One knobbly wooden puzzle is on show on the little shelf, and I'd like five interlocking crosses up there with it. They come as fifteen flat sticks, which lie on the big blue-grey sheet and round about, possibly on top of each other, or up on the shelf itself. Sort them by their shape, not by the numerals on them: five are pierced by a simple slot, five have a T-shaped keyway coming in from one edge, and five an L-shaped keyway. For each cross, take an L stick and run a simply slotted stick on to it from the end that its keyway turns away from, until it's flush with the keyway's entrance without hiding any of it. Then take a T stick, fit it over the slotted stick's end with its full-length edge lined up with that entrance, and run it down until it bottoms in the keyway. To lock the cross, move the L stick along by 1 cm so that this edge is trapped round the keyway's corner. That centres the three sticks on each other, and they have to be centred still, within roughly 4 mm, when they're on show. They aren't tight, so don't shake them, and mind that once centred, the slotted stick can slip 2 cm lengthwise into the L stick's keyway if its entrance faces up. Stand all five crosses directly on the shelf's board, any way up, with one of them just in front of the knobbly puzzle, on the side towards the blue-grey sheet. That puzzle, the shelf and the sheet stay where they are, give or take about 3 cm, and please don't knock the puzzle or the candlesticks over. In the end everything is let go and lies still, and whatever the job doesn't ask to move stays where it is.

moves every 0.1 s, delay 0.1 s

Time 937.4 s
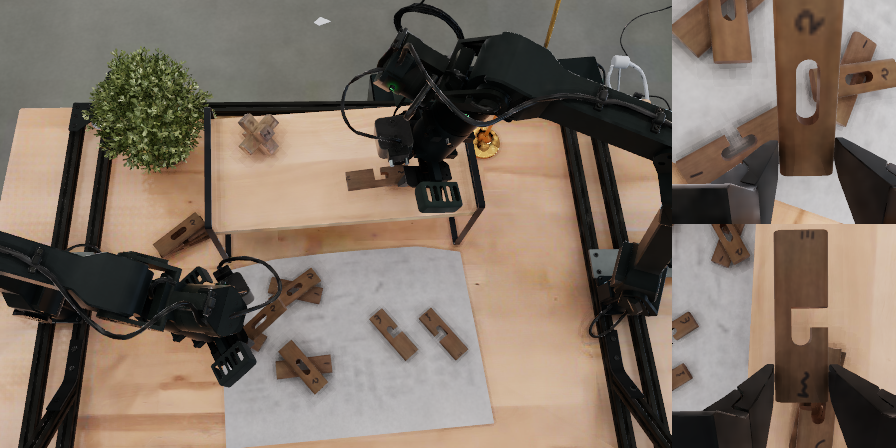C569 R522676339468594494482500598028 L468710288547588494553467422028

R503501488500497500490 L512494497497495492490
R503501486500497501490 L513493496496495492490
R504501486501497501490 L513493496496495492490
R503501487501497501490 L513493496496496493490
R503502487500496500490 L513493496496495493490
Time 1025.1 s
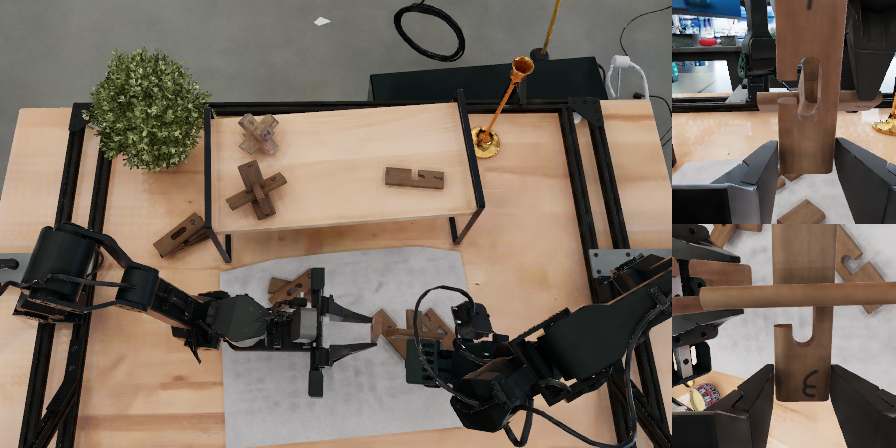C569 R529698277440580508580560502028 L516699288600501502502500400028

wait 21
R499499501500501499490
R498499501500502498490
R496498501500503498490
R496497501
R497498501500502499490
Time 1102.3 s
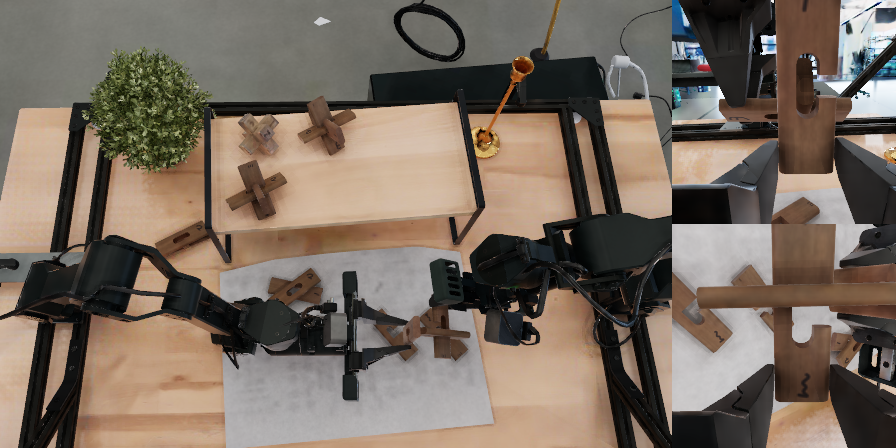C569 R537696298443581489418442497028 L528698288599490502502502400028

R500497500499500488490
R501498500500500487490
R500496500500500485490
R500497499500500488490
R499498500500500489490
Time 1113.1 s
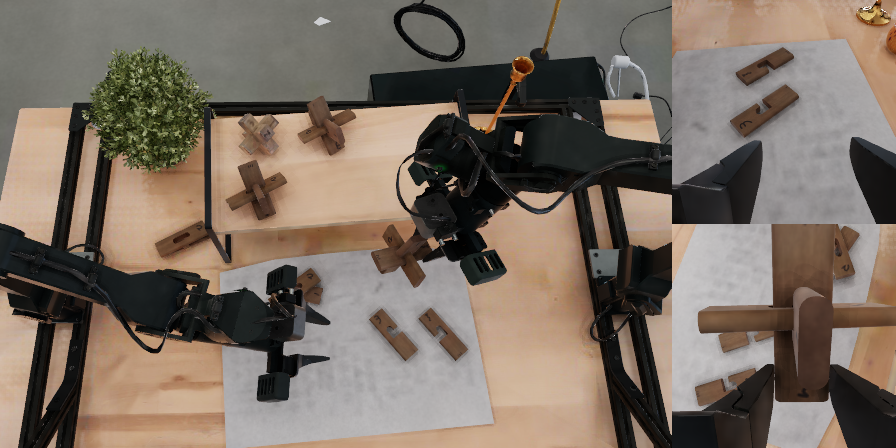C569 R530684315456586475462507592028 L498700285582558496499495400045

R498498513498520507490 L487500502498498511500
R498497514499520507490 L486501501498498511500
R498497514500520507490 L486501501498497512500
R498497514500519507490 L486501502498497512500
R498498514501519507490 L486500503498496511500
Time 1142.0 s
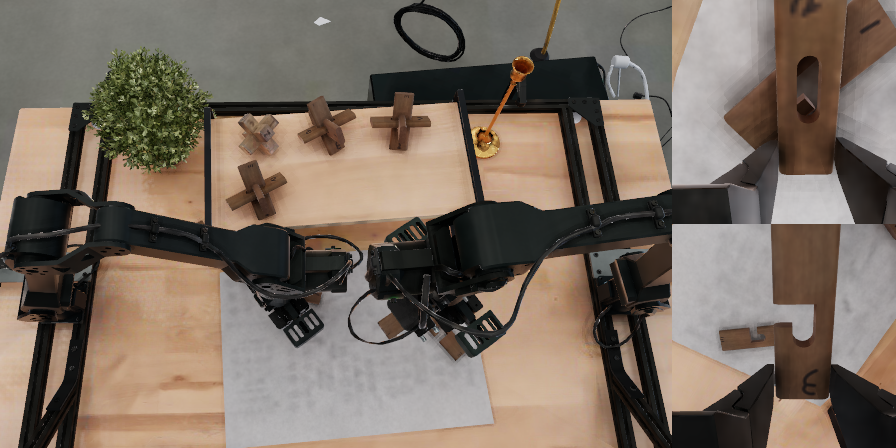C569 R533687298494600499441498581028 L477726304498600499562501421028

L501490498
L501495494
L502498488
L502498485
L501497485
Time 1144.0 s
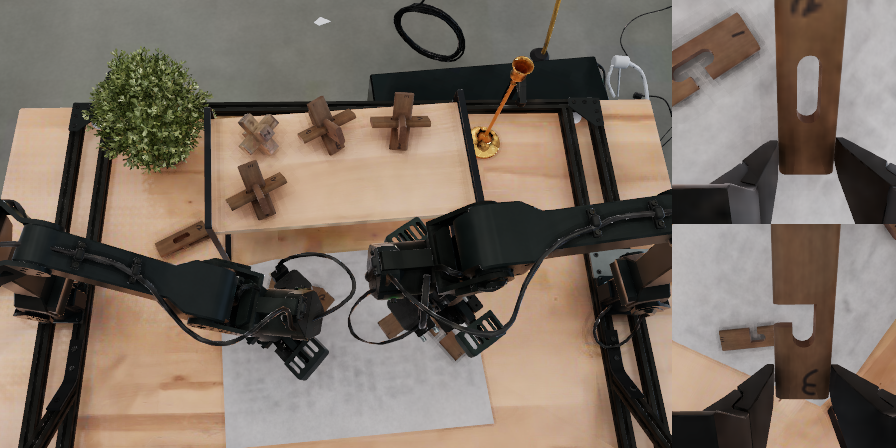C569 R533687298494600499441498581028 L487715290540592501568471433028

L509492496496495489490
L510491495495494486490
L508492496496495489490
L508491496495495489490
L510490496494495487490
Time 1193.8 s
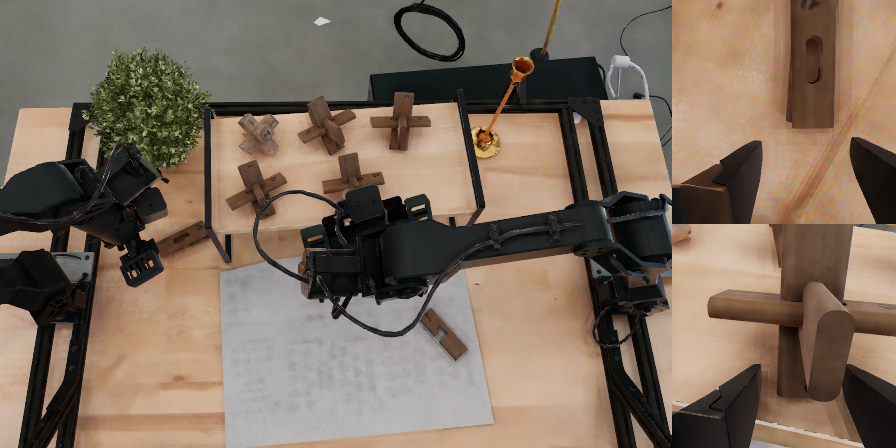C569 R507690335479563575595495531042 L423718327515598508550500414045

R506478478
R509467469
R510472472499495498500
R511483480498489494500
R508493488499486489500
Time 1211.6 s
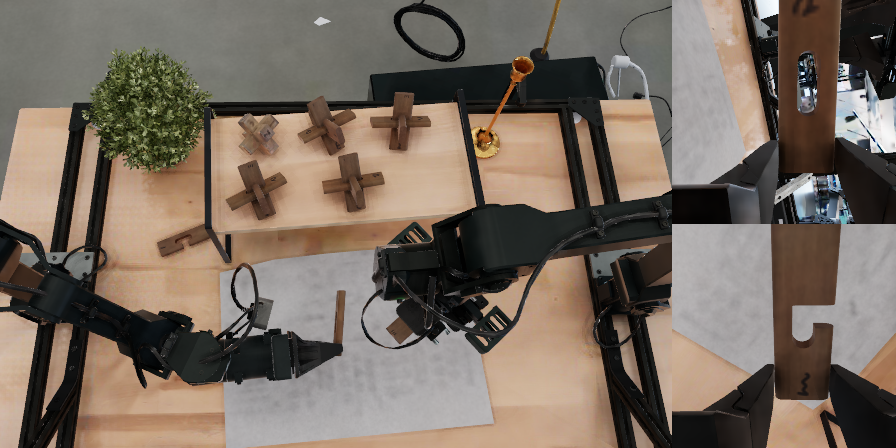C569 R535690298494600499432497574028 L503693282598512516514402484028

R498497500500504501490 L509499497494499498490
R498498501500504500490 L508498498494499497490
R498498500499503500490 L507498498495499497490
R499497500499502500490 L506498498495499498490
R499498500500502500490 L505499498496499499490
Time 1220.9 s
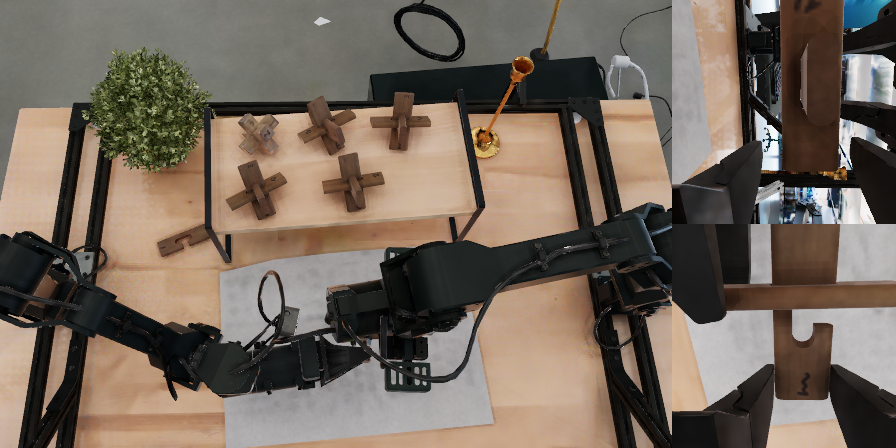C569 R522693288494600497500503600028 L513692280598506518506400501045

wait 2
L494500499
L488499498
L486500498
L487499499
L486500498
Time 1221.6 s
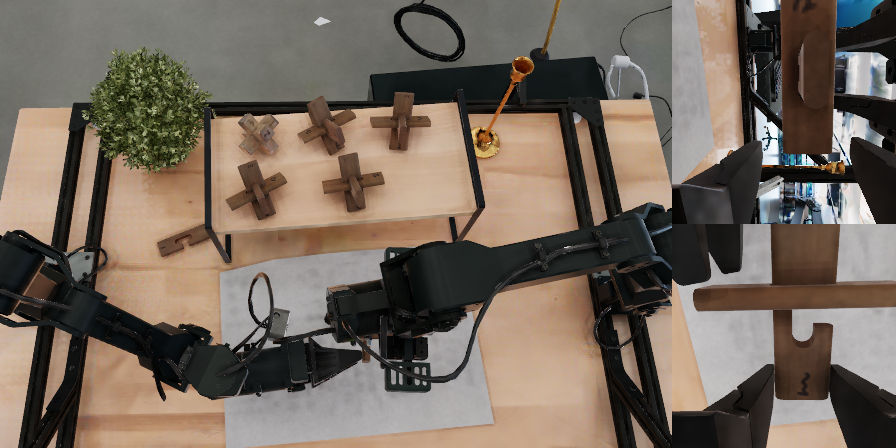C569 R522693288494600497500503600028 L509691279598506517506400501045

L485500498
L485500498
L485499499
R501500500500497500490 L485501502501501500500
R503501501500495500490 L486502505503502500500
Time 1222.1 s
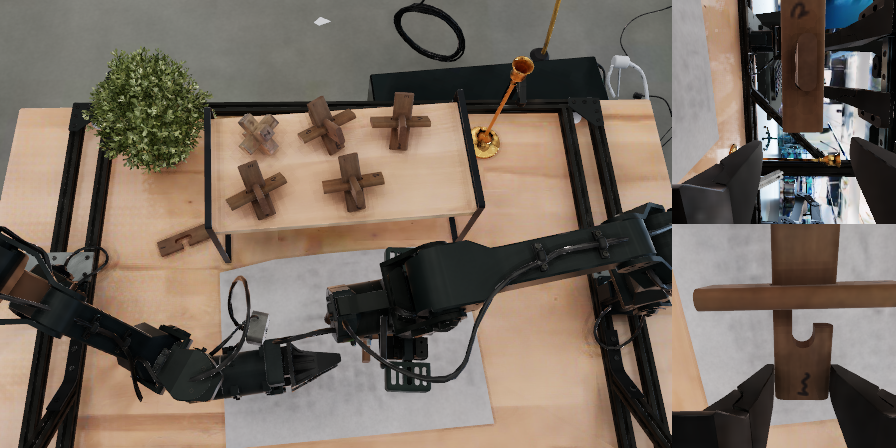C569 R522693288494600497499503600028 L502691278598506517506400500045

R503500501500494500490 L487503507504502501500
R503500501500495500490 L486502506504502501500
R503500501501495499490 L486503506504503501500
R502500500500496499490 L491502504503502500500
R501500501501495500490 L491502505505502500500
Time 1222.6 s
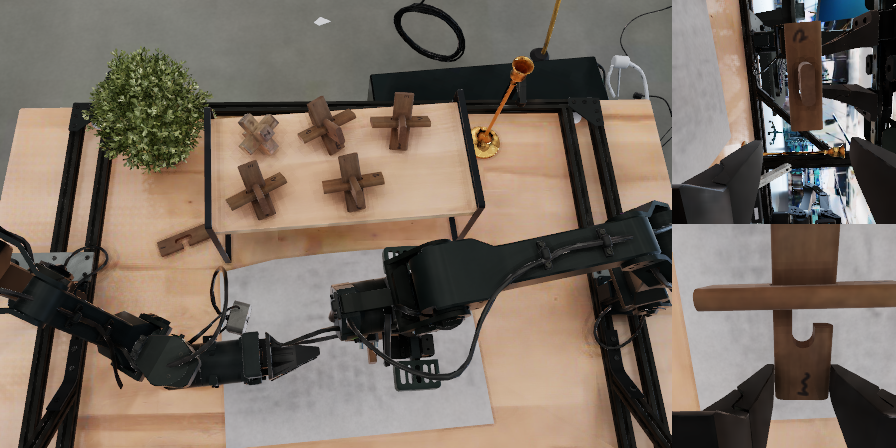C569 R524693289495600497490503600028 L495692280599506514507400494045

R502500501502494500490 L489503506507503500500
R503501501502493500490 L487504507509503501500
R503500501502493500490 L487503506509504501500
R502500501502495500490 L491502505506503501500
R502501501502495500490 L491503506506502501500
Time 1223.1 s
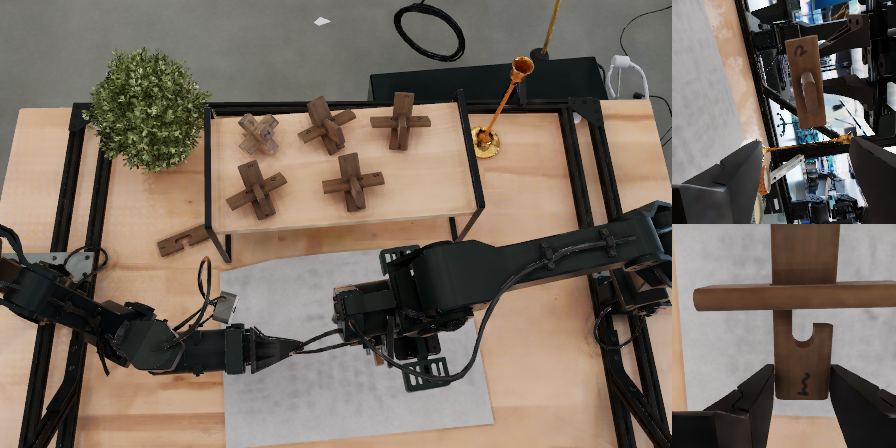C569 R525693289495600499480500598028 L490693283599506509508402482045

R503500501503494500490 L489503506508502501500
R503501501504493500490 L487505508509503502500
R502500501503493501490 L487504507509503502500
R502500502502496500490 L492503504506502501500
R502501502503496500490 L492503504507502503500
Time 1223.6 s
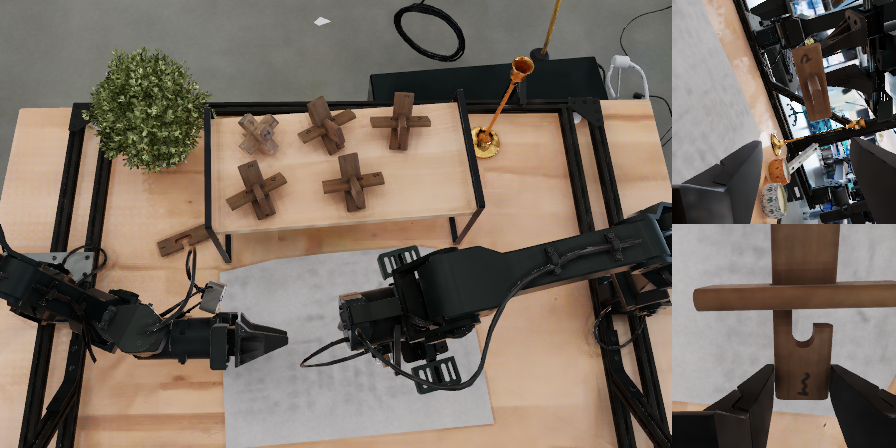C569 R526693290495600503470496595028 L484695285600508505510405469045

R503501502504493501490 L490503507508502505500
R505501502504492501490 L487505508510503506500
R503500501503494501490 L491503505508502504500
R503501501503494501490 L491504505507502505500
R504501502504493501490 L489505507508502506500
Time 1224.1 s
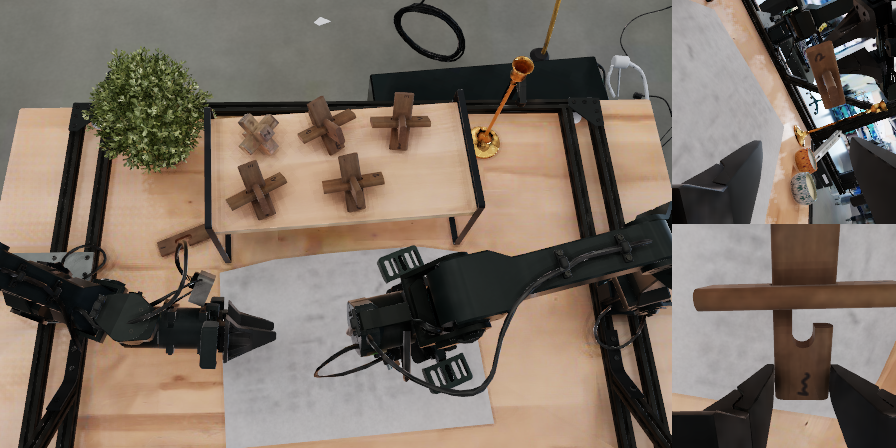C569 R527693291493599507460490591028 L479696288599516503515411457045

R505501503504491501490 L487506509510503508500
R503500501503494501490 L492503505507502505500
R503501501503495501490 L492504505506502505500
R504501502503493501490 L490504507508502506500
R505501503504492502490 L488506508509503508500
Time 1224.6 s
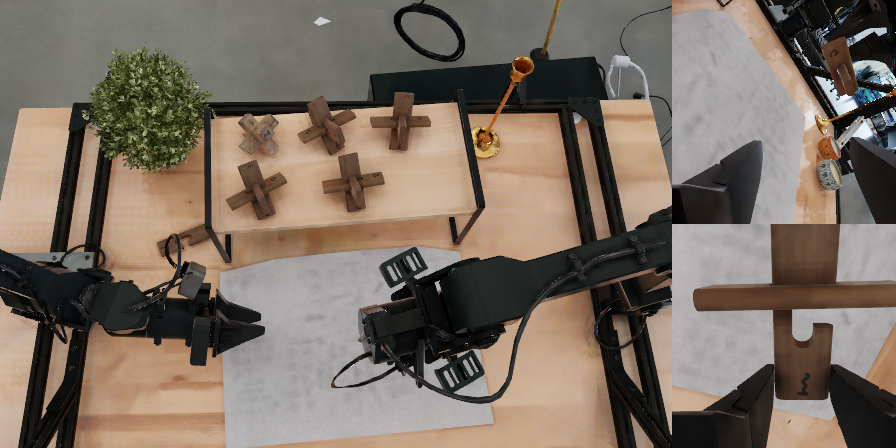C569 R529694291490599512450485585028 L474698291597526502522419446045

R503500502503494501490 L491505505507502506500
R503501502503494501490 L491503505506502505500
R504501501503493502490 L490503507507503506500
R505501502503492502490 L488505509508503508500
R503501501503494501490 L490504505506503506500
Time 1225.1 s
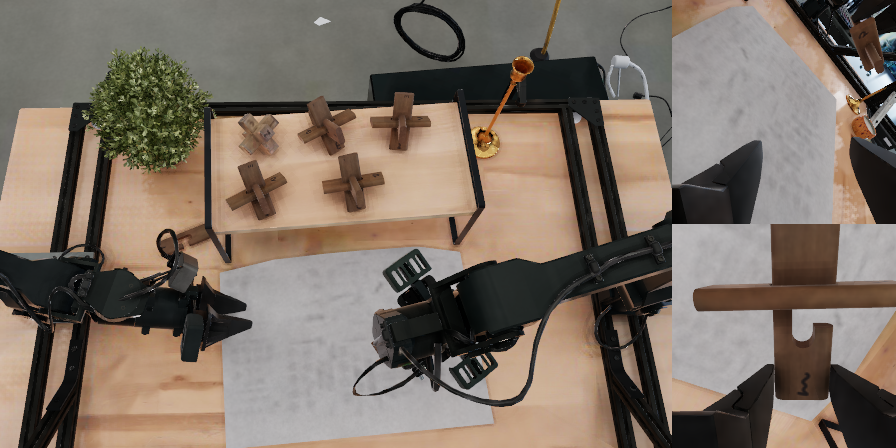C569 R531694292485598515440479577028 L469700294593538501529430435045

R503501502503494501490 L491504506506502506500
R504501502503493502490 L490505508506502507500
R505501502503492502490 L488505508507503508500
R504501501503493502490 L489505507506503507500
R503501502502494502490 L490504507505503507500
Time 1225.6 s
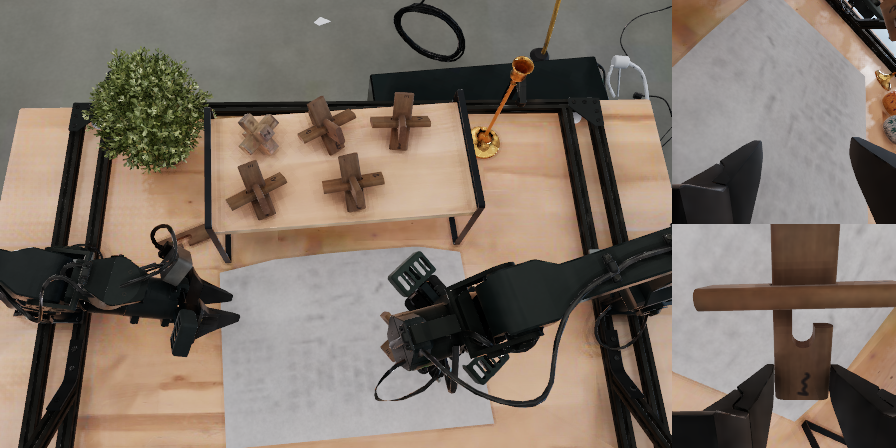C569 R533694294480596518432473569028 L463703297587549501534441427045

R504501502502494502490 L489505507505503507500
R504500502503493503490 L488505508505502508500
R504501502503493502490 L488506508505502508500
R502500501502496501490 L493503506503502505500
R502501501501496501490 L493503505503502504500
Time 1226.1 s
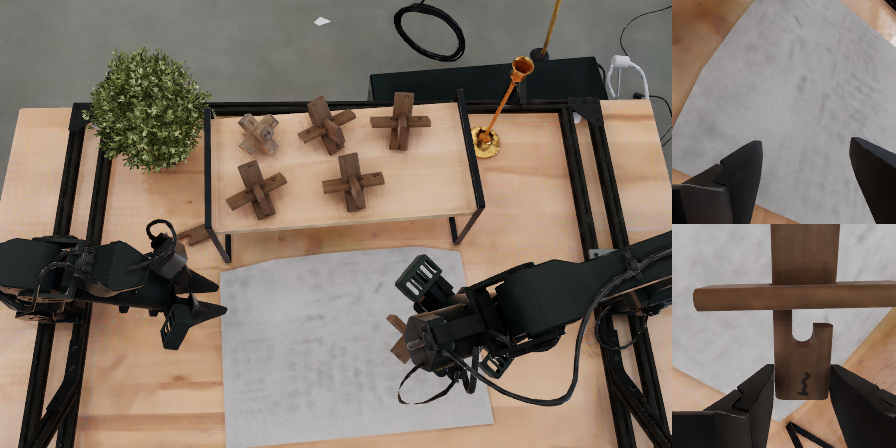C569 R535695294474595519426468559028 L458705301580560502538451422045

R503500502502495502490 L491504506504502506500
R503501502502494503490 L488505508504502508500
R503501502502494503490 L488505509504502508500
R503501501502496501490 L491504506503502506500
R503501501502495501490 L492504506503502506500
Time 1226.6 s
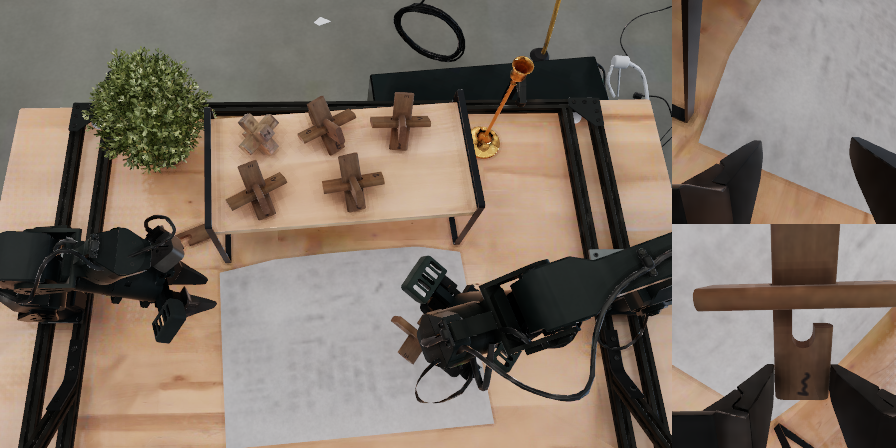C569 R536695295469593518422464552028 L453707304573568502540460418045

R503500501502494502490 L490505507504502507500
R504501502502493503490 L488506508505502508500
R504500502502493503490 L488506508505502509500
R502500501502495502490 L493503506503501505500
R502500501502495502490 L493503506503501505500
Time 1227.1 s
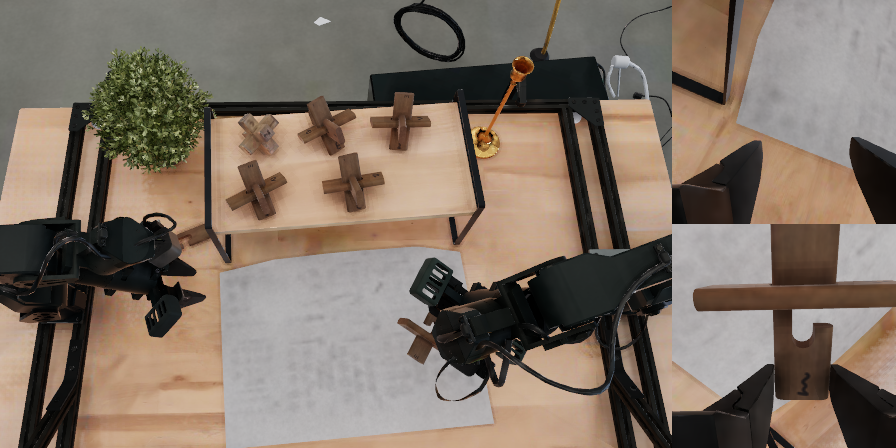C569 R538695296464592518419460542028 L448709307564577505542470414045

R503501501502494502490 L491505507504501507500
R504501501502493503490 L488506509504502509500
R503500502502493503490 L489506509504502509500
R503500502501494503490 L489505509504502509500
R503501502501493503490 L489505508503503509500
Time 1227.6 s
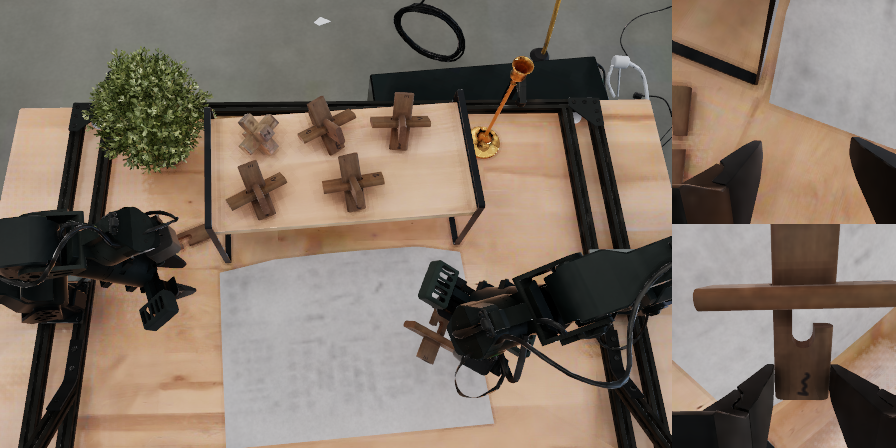C569 R539695297458589516417455533028 L443712310553584507543480412045

R504501501502493503490 L488506509503502510500
R504501501502493502490 L489506508503502509500
R503500501502493503490 L490505508502503509500
R503500502501493503490 L490506509502503510500
R503501501501493503490 L489506508502503510500
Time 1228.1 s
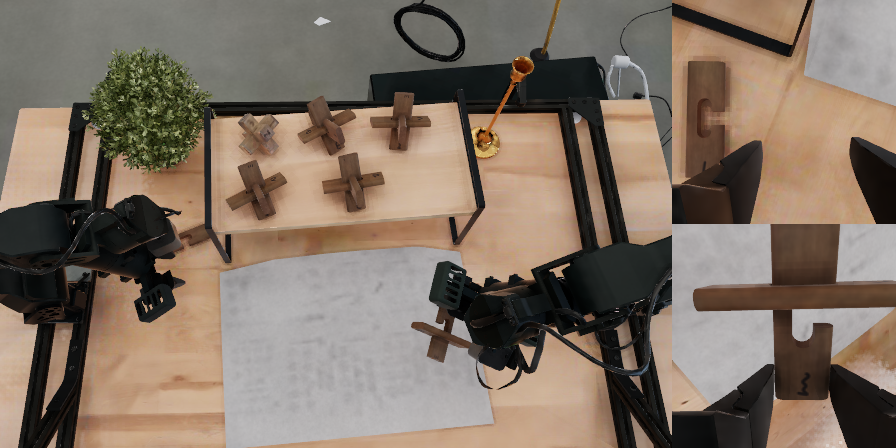C569 R541696298451586513416450521028 L437715314539592509542491410045

R503501501501494503490 L490505507501502509500
R502500500501496502490 L495502505501501505500
R501499500501496502490 L495503504500502505500
R501500500501496502490 L494504504499502506500
R502501501500496502490 L493504505499502507500
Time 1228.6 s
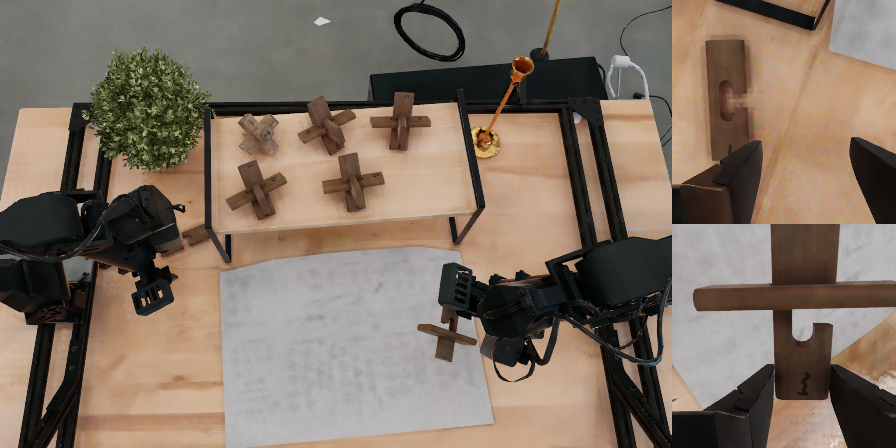C569 R542696298447584510417446513028 L433716317528596508540496408045

R502500501500495502490 L494503505500502506500
R502500501500495502490 L495503505500501505500
R501500501501496502490 L495503504500501505500
L496502503500501504500
R501500500500498501490 L497501503
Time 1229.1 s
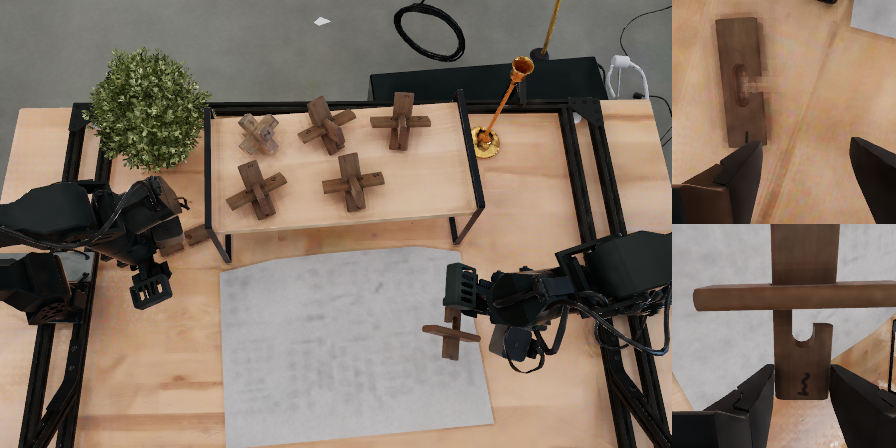C569 R542696298444582506418443507028 L431718319519598506537498407045

R502500500500498501490 L497502503499499502500
R502500501500497501490 L496503503
L496502503500499502500
R502500501500498501490 L496502503
R502500500500497502490 L496502503500499502500
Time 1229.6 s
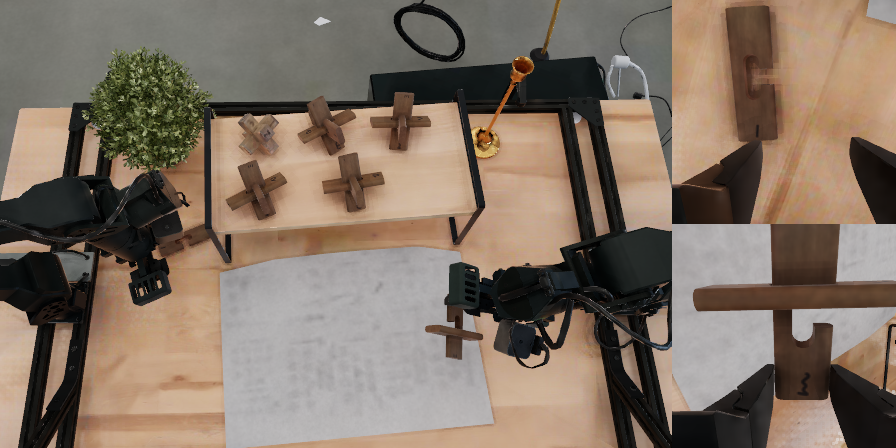C569 R543696299442581504419442504028 L429719320516599506538499408045

R502500500500497502490 L496503503
R501500500501497501490 L497503503499499501500
R501500501501498501490 L496502503499499502500
R502501501500498501490 L496502503
L498502502
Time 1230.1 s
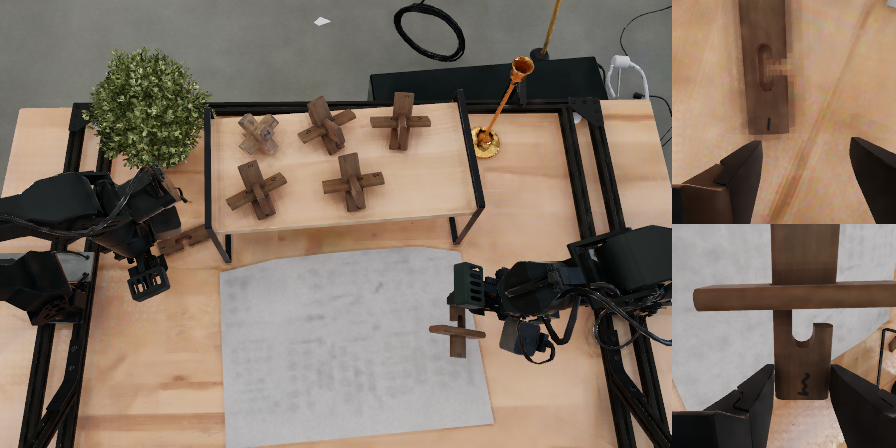C569 R544696299440580502420440500028 L427720322513599505540499408045

hold
hold
hold
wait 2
L498504501500499500500
L497508502
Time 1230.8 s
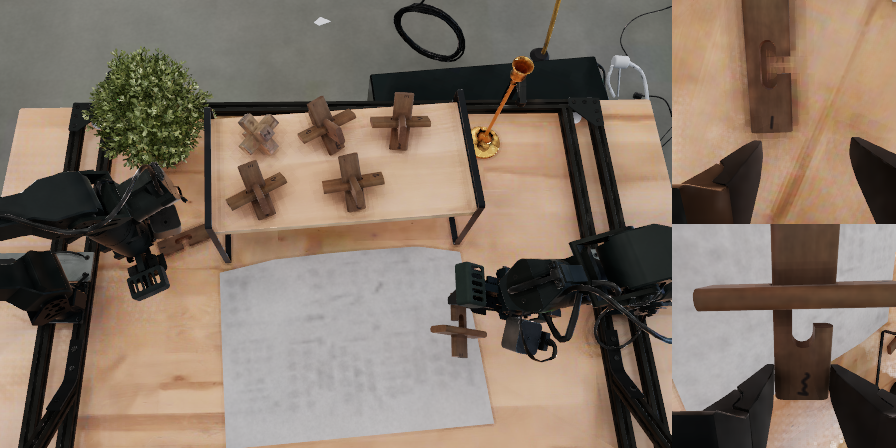C569 R544696299440580501420440500028 L427720322513599505540499409045

L497510503
L498509502500499500500
L498508502
L499505501
L500503503
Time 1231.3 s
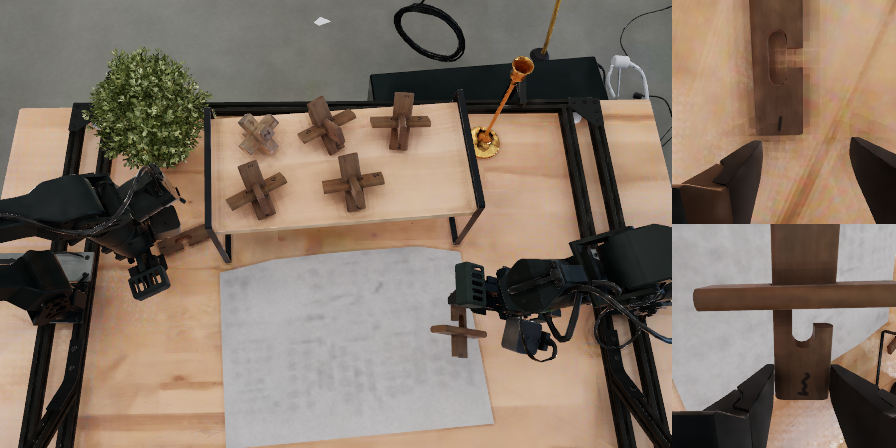C569 R544696299440580501420440500028 L425725323513599505542499409045

L502503504
L502503505
L502502504
L502502504
L503501504
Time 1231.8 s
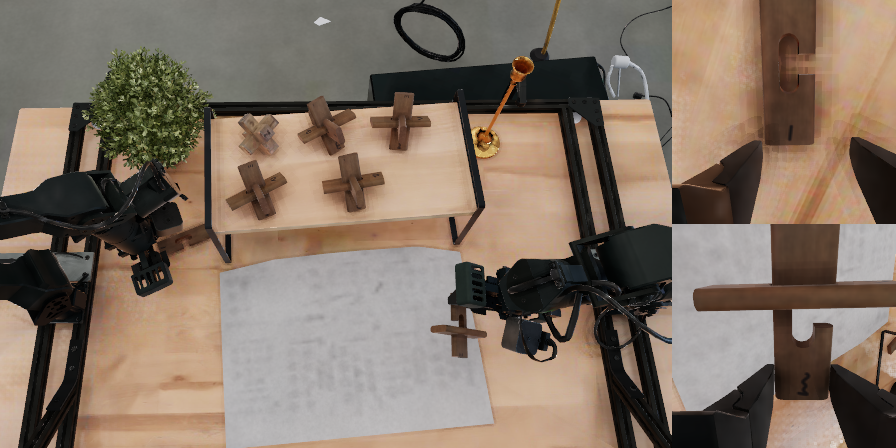C569 R544696299440580501420440500028 L426726325512599505542499409045

L503501505
L502501503
L502502502
L501504502
L501504503
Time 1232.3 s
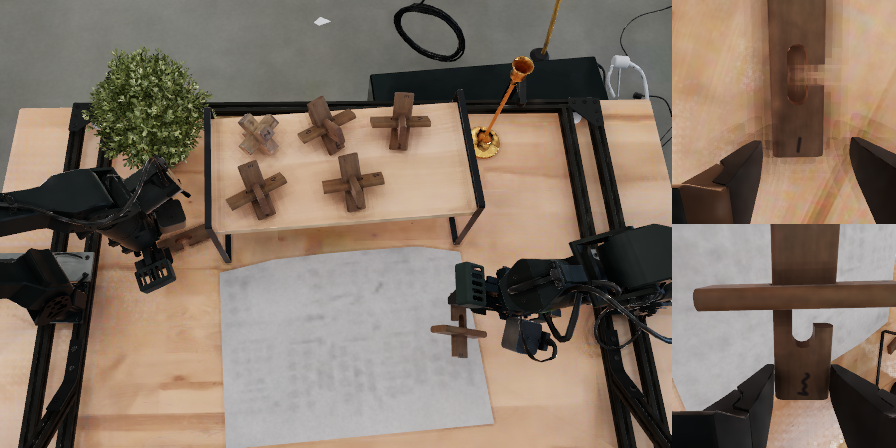C569 R544696299440580501420440500028 L427727327513599505542499409045

L501504502
L501504502
L501504502
L501503501500500500460
L500501500500500500460
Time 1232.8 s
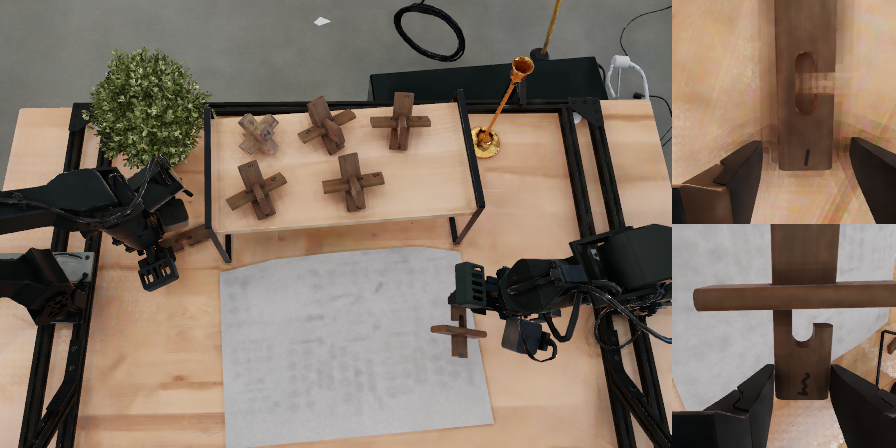C569 R544696299440580501420440500028 L427729328513599505542499409039

L500500500500500500468
L500500500500500500473
L500500500500500500473
L500500500500500500473
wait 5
L498496496
L497493492
L494490486
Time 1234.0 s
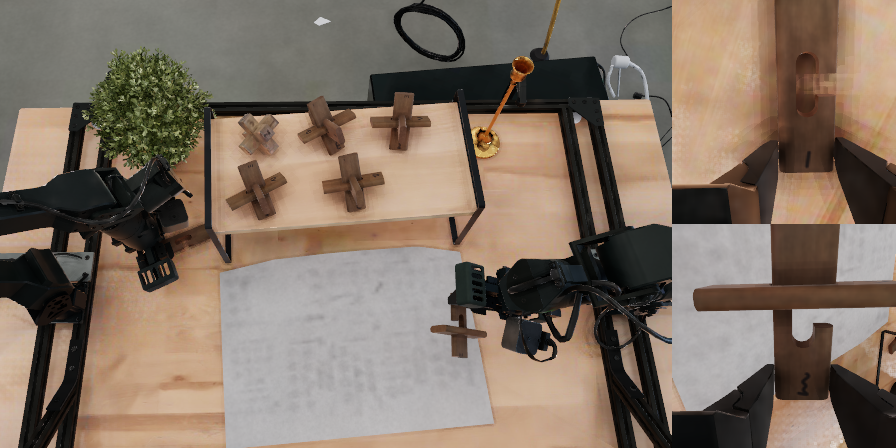C569 R544696299440580501420440500028 L427728327513599505542499409028

L492488482
L497491483500504500490
L503496485500508500490
L506497487500510500490
L506497487500510500490
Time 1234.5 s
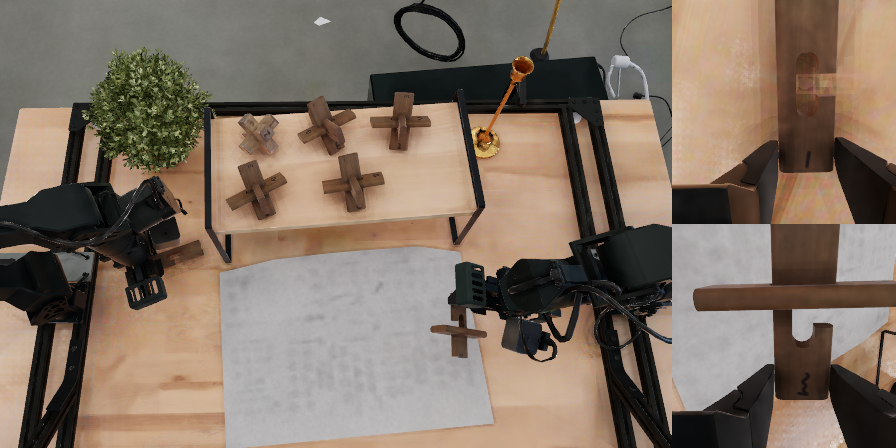C569 R544696299440580501420440500028 L426725319513599503535499406028

L507497488501510500490
L507497487501510500490
L507497487500510499490
L506498487500510500490
L504499492500506500490
